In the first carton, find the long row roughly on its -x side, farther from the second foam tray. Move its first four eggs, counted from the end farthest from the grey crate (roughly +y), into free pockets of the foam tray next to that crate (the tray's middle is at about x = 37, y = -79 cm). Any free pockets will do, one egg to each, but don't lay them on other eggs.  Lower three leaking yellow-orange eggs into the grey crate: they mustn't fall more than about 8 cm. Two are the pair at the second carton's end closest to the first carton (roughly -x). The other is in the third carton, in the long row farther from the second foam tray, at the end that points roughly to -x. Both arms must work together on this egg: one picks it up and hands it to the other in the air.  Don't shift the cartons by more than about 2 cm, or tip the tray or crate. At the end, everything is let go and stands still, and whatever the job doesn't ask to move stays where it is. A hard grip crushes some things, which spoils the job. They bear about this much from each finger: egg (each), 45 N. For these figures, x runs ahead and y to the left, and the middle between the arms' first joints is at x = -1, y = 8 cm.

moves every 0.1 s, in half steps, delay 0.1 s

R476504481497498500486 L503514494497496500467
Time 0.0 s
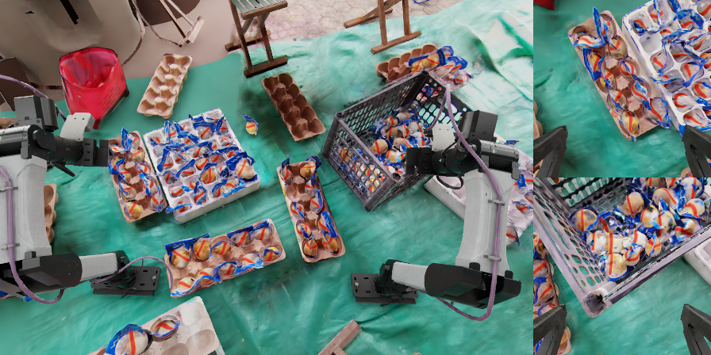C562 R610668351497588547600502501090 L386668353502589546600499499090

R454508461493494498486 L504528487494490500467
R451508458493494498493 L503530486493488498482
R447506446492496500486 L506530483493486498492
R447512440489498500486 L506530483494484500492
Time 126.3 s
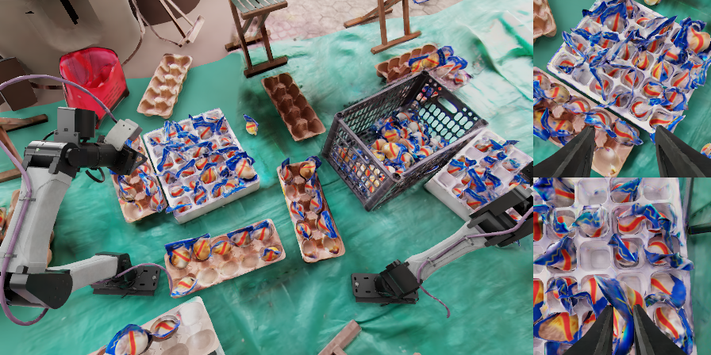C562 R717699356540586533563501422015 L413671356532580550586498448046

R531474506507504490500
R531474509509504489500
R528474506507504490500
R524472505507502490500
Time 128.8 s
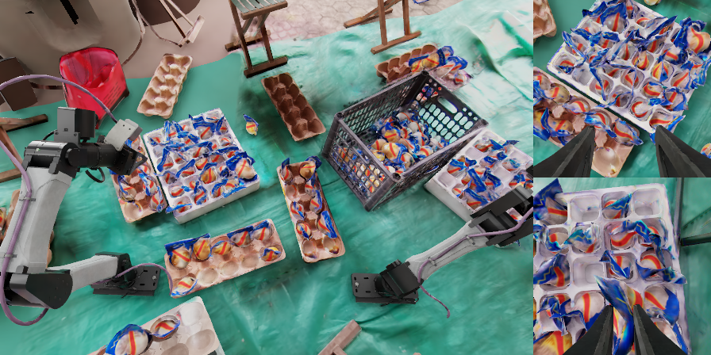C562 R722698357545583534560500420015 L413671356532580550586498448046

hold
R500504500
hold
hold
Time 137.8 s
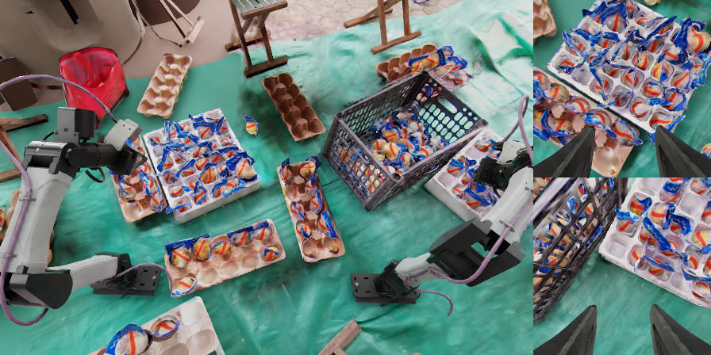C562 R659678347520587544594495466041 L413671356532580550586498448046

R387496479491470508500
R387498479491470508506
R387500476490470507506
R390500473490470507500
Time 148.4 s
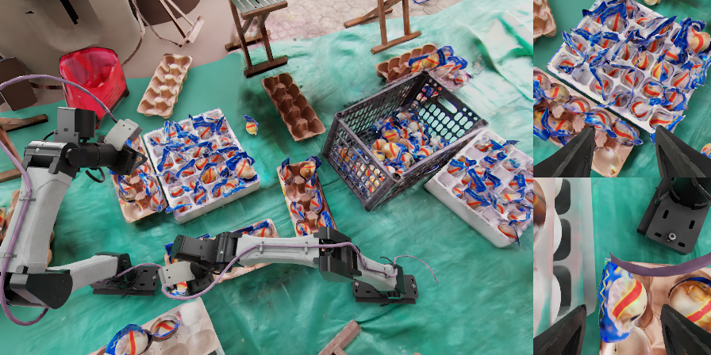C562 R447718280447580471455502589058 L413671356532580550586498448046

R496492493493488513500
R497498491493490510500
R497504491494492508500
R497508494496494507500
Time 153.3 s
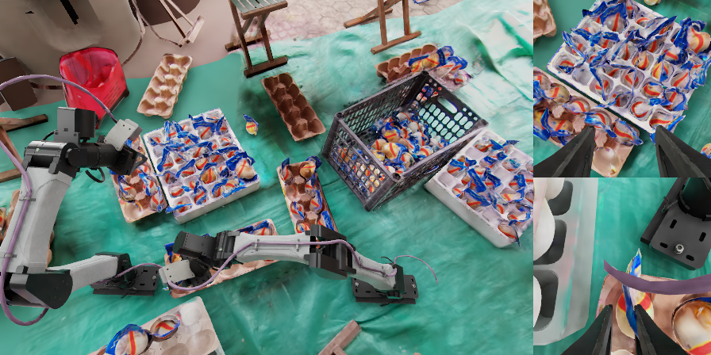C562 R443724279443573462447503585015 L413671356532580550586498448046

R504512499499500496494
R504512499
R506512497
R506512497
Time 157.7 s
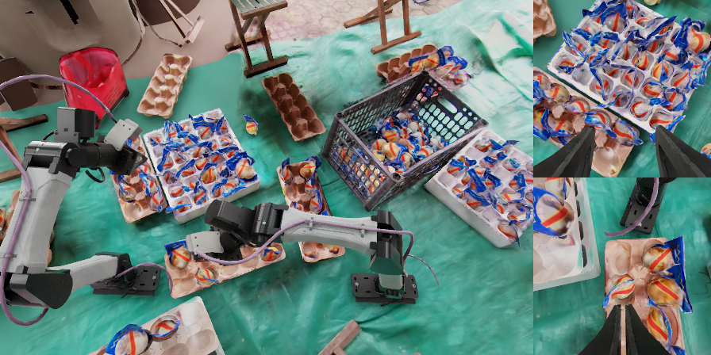C562 R467693292440576475467504594003 L413671356532580550586498448046

R546380542508522528500
R547382543508522528500
R555392542508522526500
R570398546508524523500
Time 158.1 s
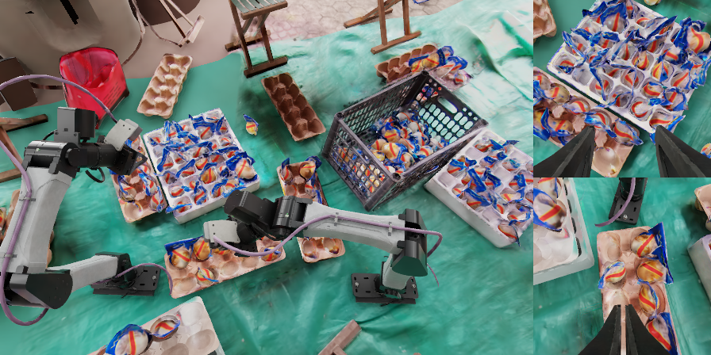C562 R475688297437575481475503597003 L413671356532580550586498448046

R559400540508520523500
R559396540510520524500
R563402539510522521500
R576408543510524521500
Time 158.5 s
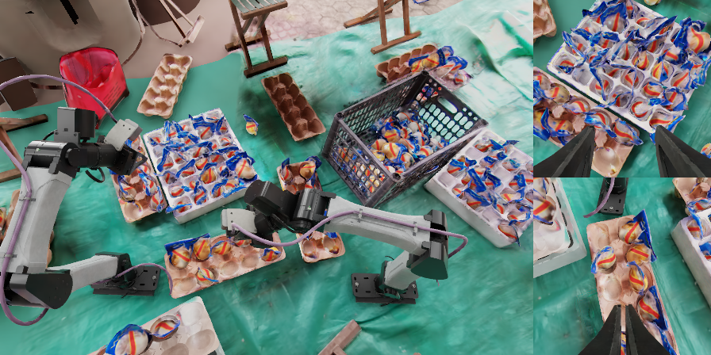C562 R487683304436576488485503599003 L413671356532580550586498448046

R562410538510520521500
R565410538510522521500
R566412539511522520500
R580416542510524519500
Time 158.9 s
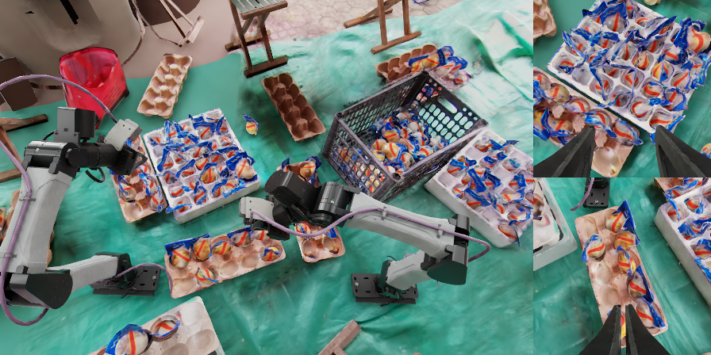C562 R497679310435576495495502600003 L413671356532580550586498448046

R566418533511520520500
R567418532511520520500
R569422533512522519500
R580424539511524517500
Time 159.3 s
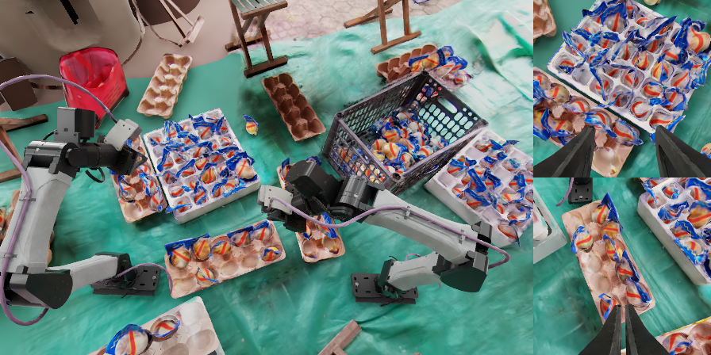C562 R508676315436576502505502600003 L413671356532580550586498448046

R567426532512520519500
R569426528512520519500
R572430528513520516500
R583430534513524516500
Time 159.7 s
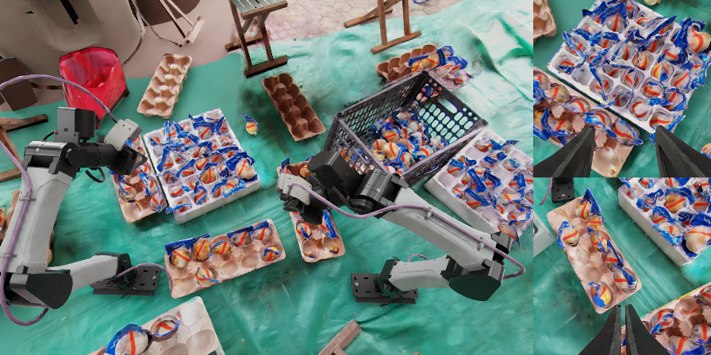C562 R518672321437577509517502599003 L413671356532580550586498448046

R569430525514518517500
R568430521515516519500
R570430521517516517500
R582430527517520517500
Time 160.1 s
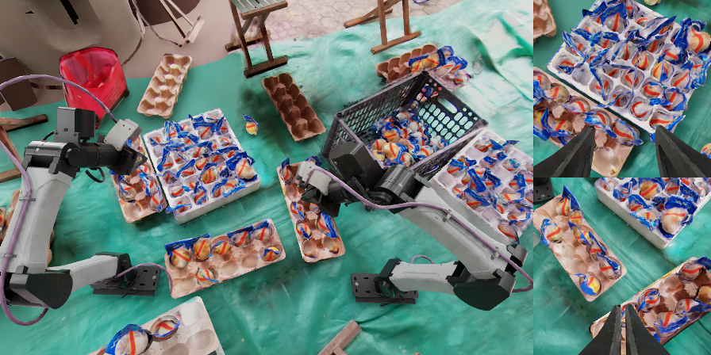C562 R530670327439577517530503595003 L413671356532580550586498448046

R566432516517514517500
R565430512518512516500
R566428514518514516500
R578422519521518516500
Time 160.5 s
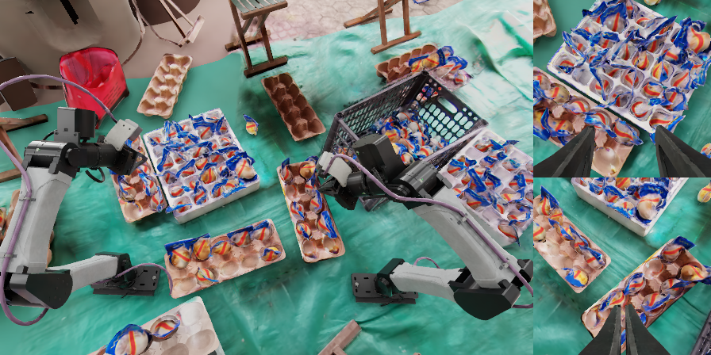C562 R542668332442578523541504591003 L413671356532580550586498448046

R561420514524514519500
R561418508525512517500
R565420509527514516500
R576420515527518516500
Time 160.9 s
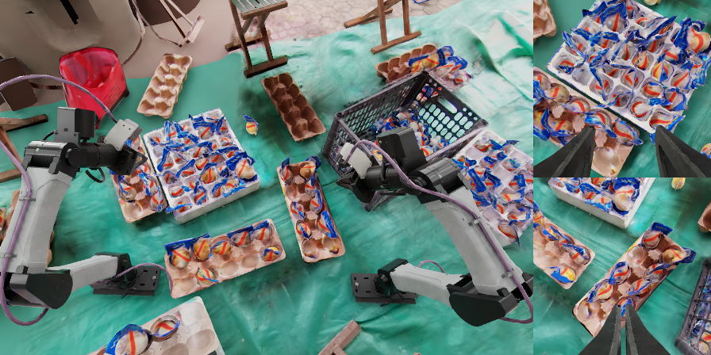C562 R553666337445578529553505585003 L413671356532580550586498448046

R559424509528512515500
R557426504528512512500
R561426505530514510500
R573424509530518510500
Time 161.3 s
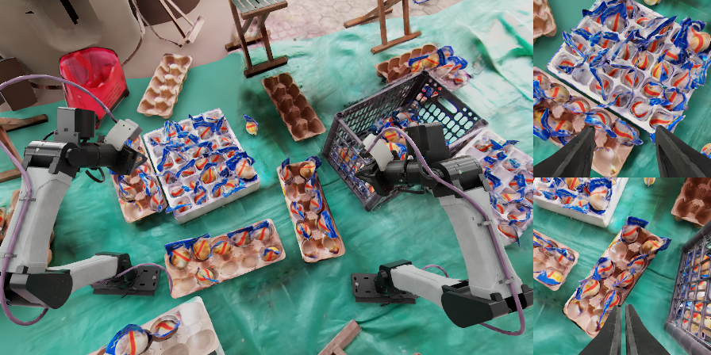C562 R565664341448577537564506577003 L413671356532580550586498448046

R558428505531514509500
R554430501531512506500
R558432502531514506500
R571430507532522505500
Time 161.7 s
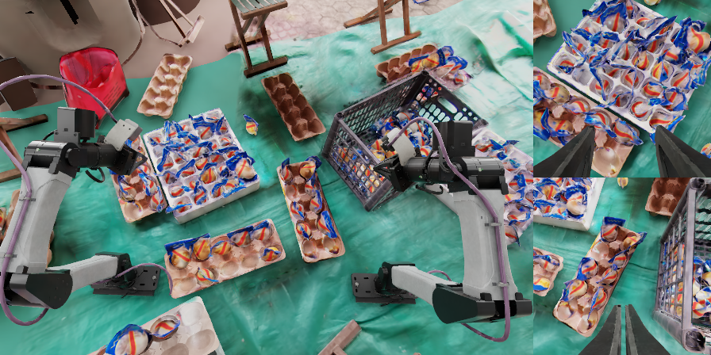C562 R578661344452576545574507567003 L413671356532580550586498448046

R549436505531514503500
R547440502530514502500
R555440505531518500500
R566438505531524500500
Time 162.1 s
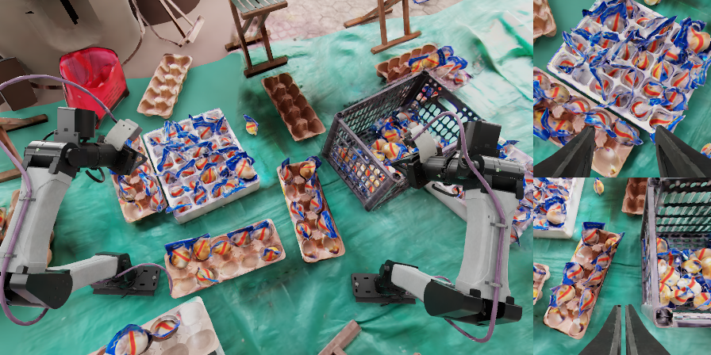C562 R589659346457573553582507556003 L413671356532580550586498448046

R571438507533526496500
R569440508533524496500
R568442509533524493500
R572444514533524491500
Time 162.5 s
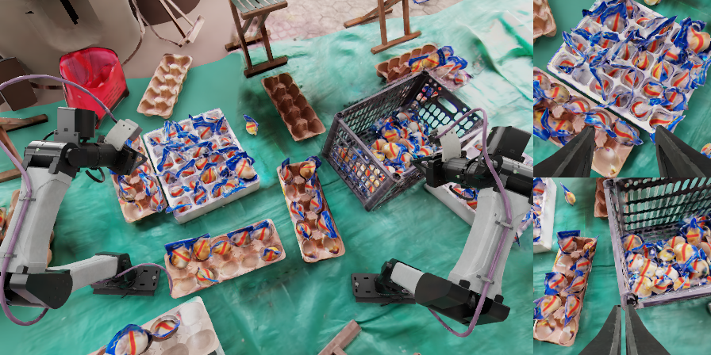C562 R603658347467572561592509539003 L413671356532580550586498448046

R573446518533524488500
R579448521533526488500
R554448518531516486500
R555452519528518486500
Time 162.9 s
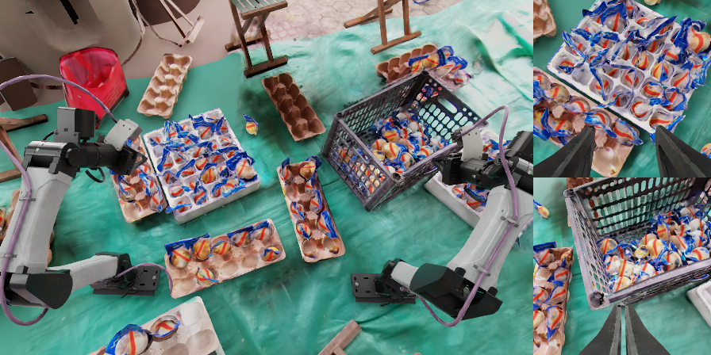C562 R615658348476570567596508526003 L413671356532580550586498448046

R562458521526520486500
R580464522524528488500
R566462519523522486500
R569462519523524483500
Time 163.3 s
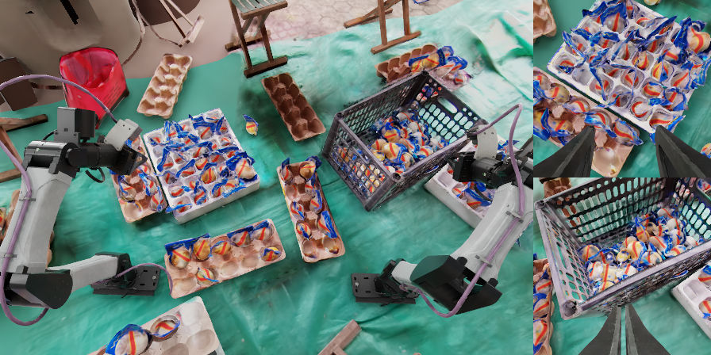C562 R627659351485568572599508513003 L413671356532580550586498448046

R575462519521526482500
R590466521520530480500
R575466519519526482500
R576466521517526480500
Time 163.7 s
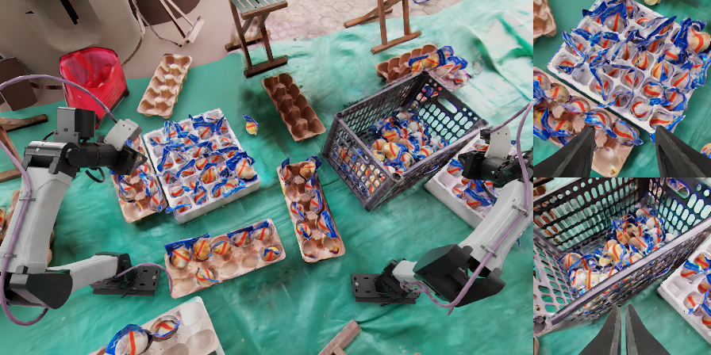C562 R637662354493568573600509501003 L413671356532580550586498448046

R582464521519526479500
R594466523517530478500
R580462519517526478500
R579460521516526479500
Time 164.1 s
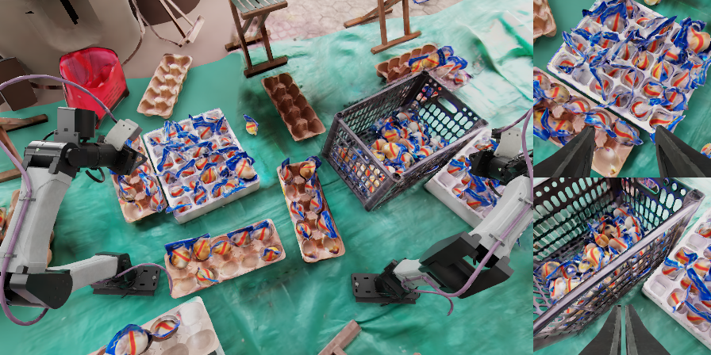C562 R647665356501569573599509491003 L413671356532580550586498448046

R583460522516526479500
R596462524514530478500
R585452521516526476500
R586440522519526473500
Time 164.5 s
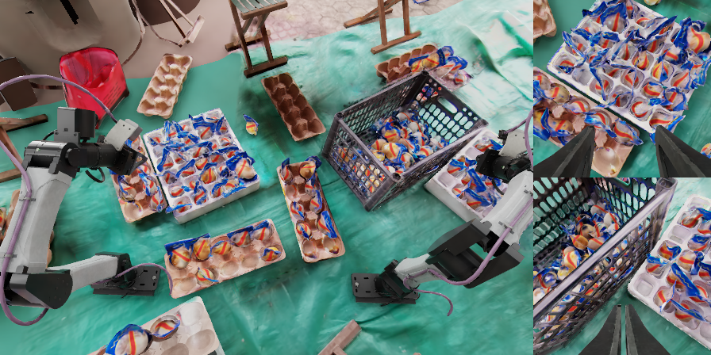C562 R659673359509572569597510478003 L413671356532580550586498448046

R590434524519526471500
R601438530519528471500
R586438525517524472500
R587440524517526475500
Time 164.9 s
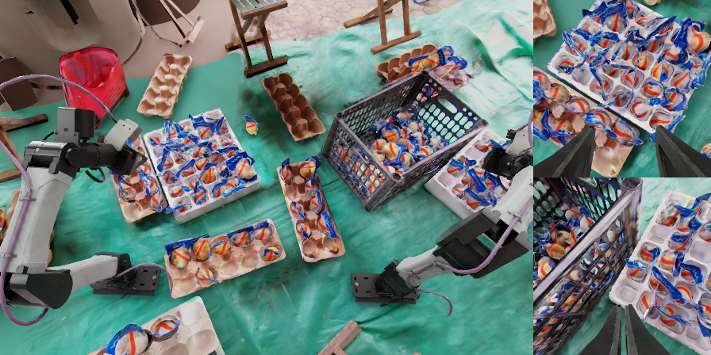C562 R669677362517573566594508467003 L413671356532580550586498448046

R592438525517526475500
R604438530516530473500
R587436524516524473500
R586440522516524473500
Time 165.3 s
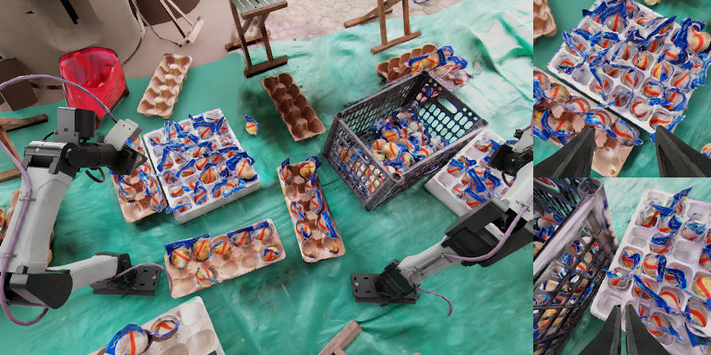C562 R680682365524575561590506457003 L413671356532580550586498448046

R592438522517526475500
R606438528516530473500
R590436524517524475500
R587438521516524476500
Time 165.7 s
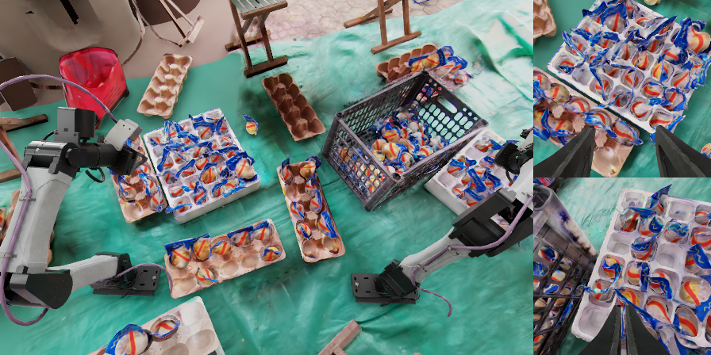C562 R691687369530577557585505448003 L413671356532580550586498448046

R590438521516526476500
R603440528514528475500
R583440522516524476500
R580448519514524478500
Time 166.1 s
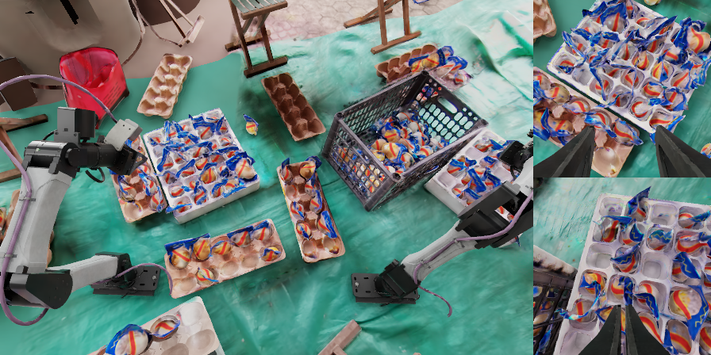C562 R700691371535577553581504441003 L413671356532580550586498448046

R585448518514524478500
R596446524514526475500
R582446518514522478500
R563450511513520479500
